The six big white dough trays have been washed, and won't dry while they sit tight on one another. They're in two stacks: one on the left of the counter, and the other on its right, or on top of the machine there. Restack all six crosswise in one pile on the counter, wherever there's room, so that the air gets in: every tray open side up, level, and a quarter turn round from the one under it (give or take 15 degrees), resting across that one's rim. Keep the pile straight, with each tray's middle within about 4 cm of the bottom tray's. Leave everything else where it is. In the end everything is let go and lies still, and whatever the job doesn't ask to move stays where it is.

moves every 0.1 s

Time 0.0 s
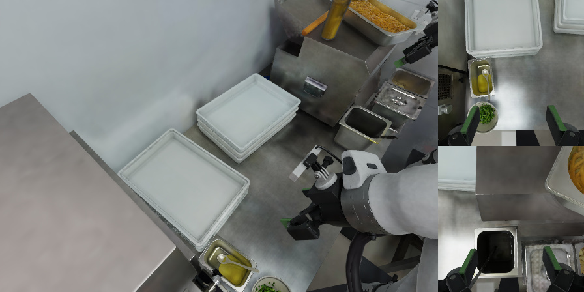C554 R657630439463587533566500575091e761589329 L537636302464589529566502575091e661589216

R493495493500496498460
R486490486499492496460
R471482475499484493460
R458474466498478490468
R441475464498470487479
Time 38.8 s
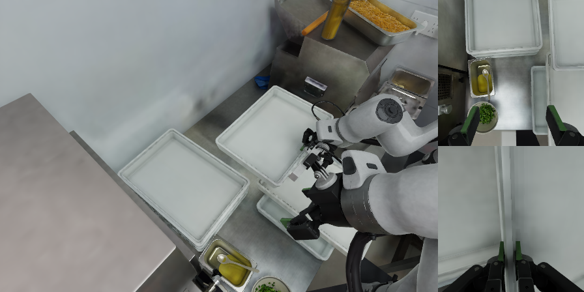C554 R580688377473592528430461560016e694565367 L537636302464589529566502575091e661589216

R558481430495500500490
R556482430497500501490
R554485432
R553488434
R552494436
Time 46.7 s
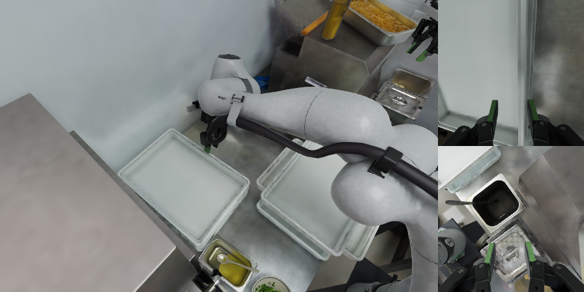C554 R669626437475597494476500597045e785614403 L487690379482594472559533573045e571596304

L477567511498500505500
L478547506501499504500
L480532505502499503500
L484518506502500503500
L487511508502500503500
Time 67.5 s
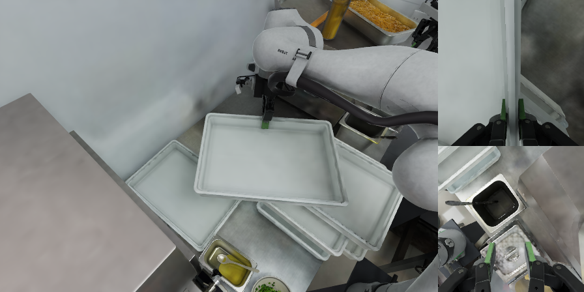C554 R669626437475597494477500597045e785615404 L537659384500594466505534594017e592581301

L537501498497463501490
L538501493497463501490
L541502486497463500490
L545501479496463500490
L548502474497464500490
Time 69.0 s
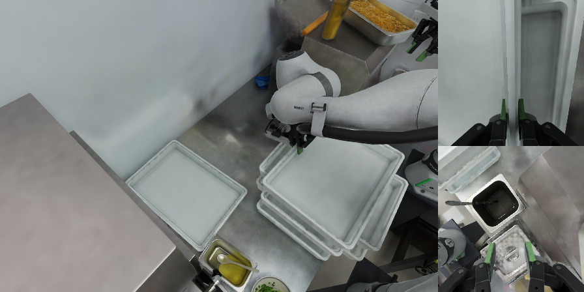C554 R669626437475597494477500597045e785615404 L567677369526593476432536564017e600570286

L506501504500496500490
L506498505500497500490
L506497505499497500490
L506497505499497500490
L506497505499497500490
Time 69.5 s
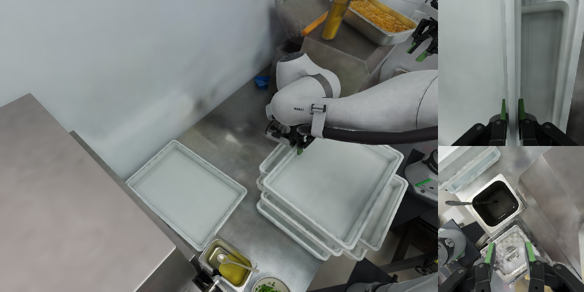C554 R669626437475597494477500597045e785615404 L567678369526593476431536563017e600570286

L506497504499497500490
L504497503
L502497502
L500497502
L500498501
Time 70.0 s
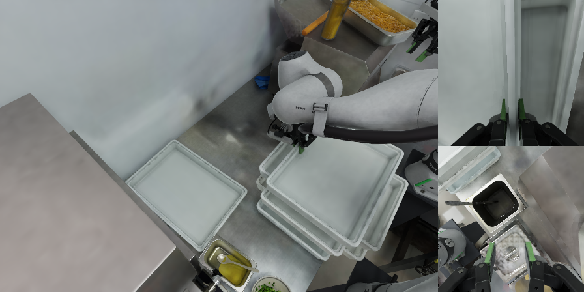C554 R669626437475597494477500597045e785615404 L568677370526594477430535562017e600570286

hold
hold
hold
hold
hold
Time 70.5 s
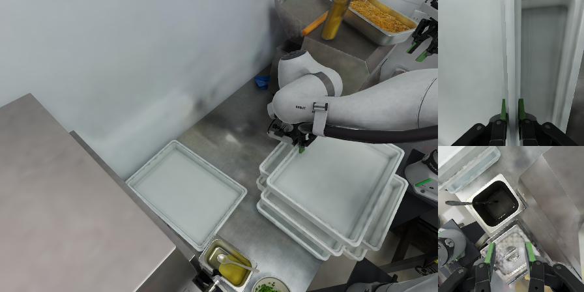C554 R669626437475597494477500597045e785615404 L568677370527593476430536562017e600570286

hold
hold
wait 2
L499502500
L499504500
L499504500500500500529
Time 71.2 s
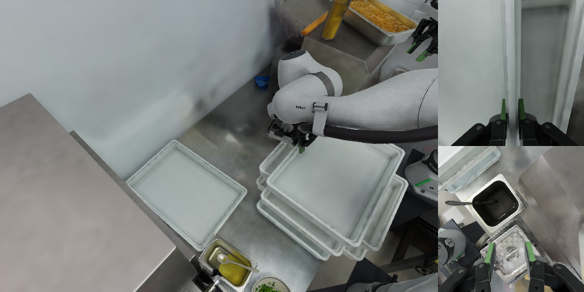C554 R669626437475597494477500597045e785615404 L569677370527593476430536561017e600570286

L499504501500500500529
L499503501500500500528
L498505502501501500519
L496496503501501501509
L494486504
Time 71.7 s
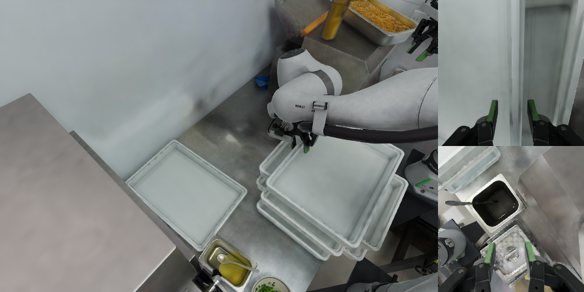C554 R669626437475597494477500597045e785615404 L569675370528593476430537561045e600570286

L488470506501502501500
L483457508501504502500
L470463507502511503500
L459473507503519504500
L440495505504530505500
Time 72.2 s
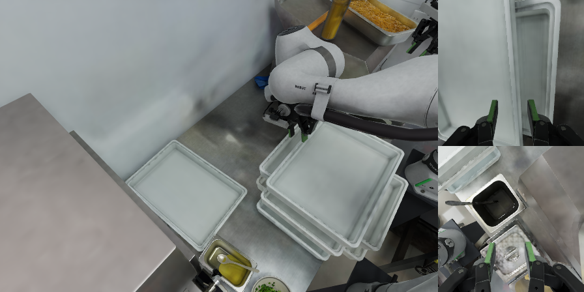C554 R669626437475597494477500597045e785615404 L562661373525594476436535569045e598570286

L426513506505538506500
L414529507505544506500
L408539510507548505500
L405543512508551505500
L405544512508552504500
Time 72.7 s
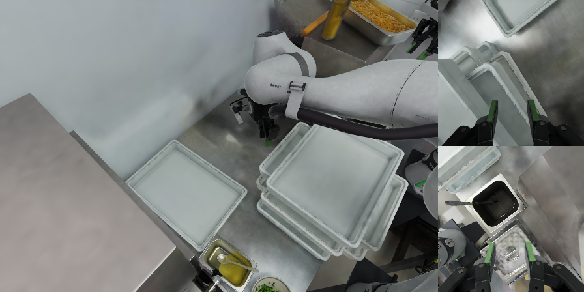C554 R669626437475597494477500597045e785615404 L533668373508597476479525594045e592575292

L405542511509553503500
L406541511509553502500
L409540511509552502500
L412539512508551501500
L424535512506544501500
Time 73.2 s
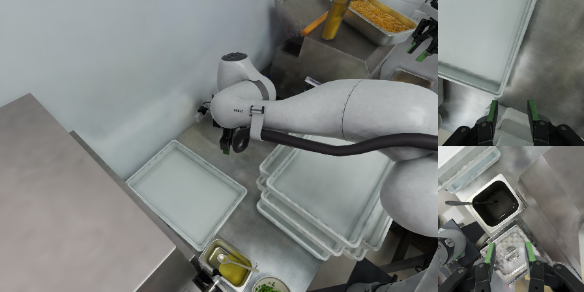C554 R669626437475597494477500597045e785615404 L501681374498599486537514592045e580583296

L434531513505539501500
L456523514504527501500
L474515514503517502500
L487509513502510502500
L494506512501507502500
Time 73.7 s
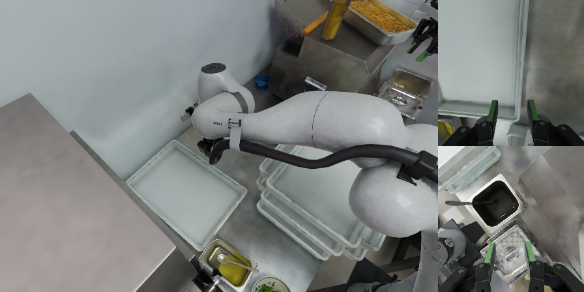C554 R669626437475597494477500597045e785615404 L489686376496599490558510581045e572589299

L495505510501506502500
L495506507501505502500
L495506505501504502500
L496505503
L497503501
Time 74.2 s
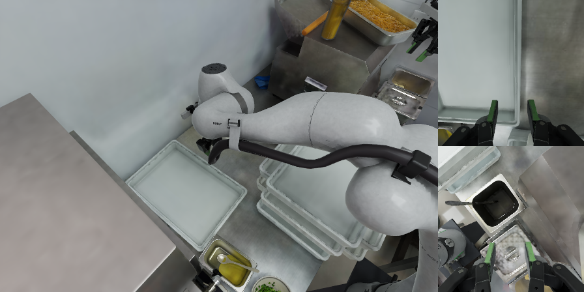C554 R669626437475597494477500597045e785615404 L488688378495600492561509578045e572590300

hold
hold
L500499498
L500499498
hold
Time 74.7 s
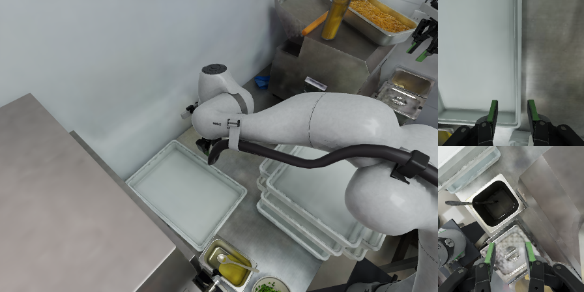C554 R669626437475597494477500597045e785615404 L487688378494599492562510578045e572591300

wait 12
L502499499
L499512503496499503500
L495525506492499506500
L490547512487499510500
L486565518484499512500
L483579521485499512500
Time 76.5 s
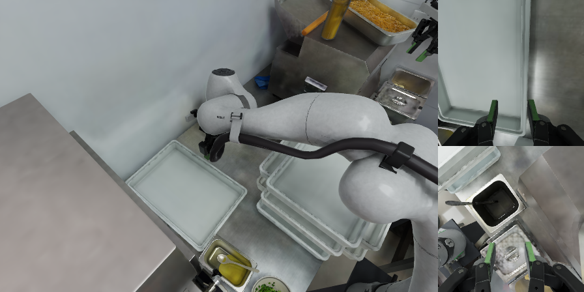C554 R669626437475597494477500597045e785615404 L487698378485597479560525576045e572596306

L481585521488500510500
L480579514493500507500
L479569507497499505500
L480549503499499503500
L482534502
